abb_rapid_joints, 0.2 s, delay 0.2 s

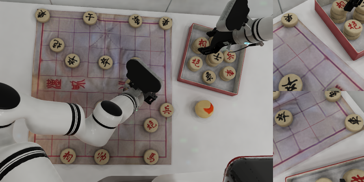R joints 59 93 -127 -49 -100 -59 144, 452 -114 71, 18 32 -93, 87 -50 -1, 57. L joints -49 -81 -6 -104 -5 34 98, 307 81 41, 35 -35 -87, -71 -71 0, 52. Camera 153 209 870, 17 -11 -98, -1 -99 11
T_ROB_R: MoveAbsJ [59.0,92.9,-126.8,-48.7,-99.5,-59.3,143.9], vmax, fine, tool0;
T_ROB_R: g_MoveTo 56.7;
T_ROB_L: MoveAbsJ [-49.2,-80.9,-5.8,-104.3,-4.7,33.8,98.5], vmax, fine, tool0;
T_ROB_L: g_MoveTo 52.0;

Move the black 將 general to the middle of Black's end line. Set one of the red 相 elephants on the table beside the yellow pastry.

T_ROB_R: MoveAbsJ [60.4,95.6,-126.7,-43.9,-99.3,-58.0,141.6], vmax, fine, tool0;
T_ROB_R: g_MoveTo 57.6;
T_ROB_L: MoveAbsJ [-50.6,-84.1,-5.9,-99.8,-5.8,32.1,98.4], vmax, fine, tool0;
T_ROB_L: g_MoveTo 51.6;
